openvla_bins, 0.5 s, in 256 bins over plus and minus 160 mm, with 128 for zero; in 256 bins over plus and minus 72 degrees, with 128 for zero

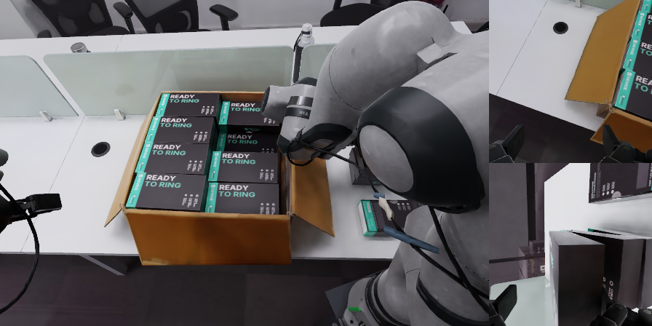R 373 -79 811, 92 23 33, -40 50 77, 88. L -409 95 549, -8 12 99, 96 -27 11, 89. Camera 859, -6 -55 -83

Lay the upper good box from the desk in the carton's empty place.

128 127 127 128 128 128 136 128 128 128 128 128 128 255
